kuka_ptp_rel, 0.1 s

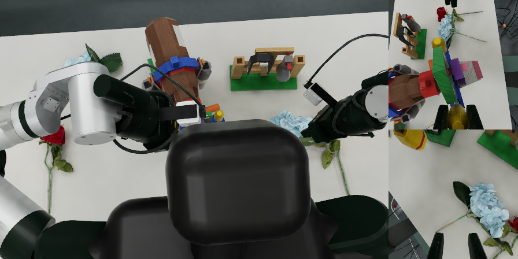R joints -63 -102 83 -114 -125 35 -123, 251 -285 224, 1 48 -87, 59 -71 -38, 29. L joints -70 67 -35 -136 94 76 98, 248 55 390, -1 -50 -86, -100 3 0, 20. Camera 60 26 1192, 22 -2 -98, -8 -100 0

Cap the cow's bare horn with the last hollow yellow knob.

R: GRIP(28.6)
L: PTP_REL {A1 0.39, A2 -0.08, A3 -0.28, A4 0.05, A5 -0.51, A6 -0.24, A7 0.26}
L: GRIP(0.0)
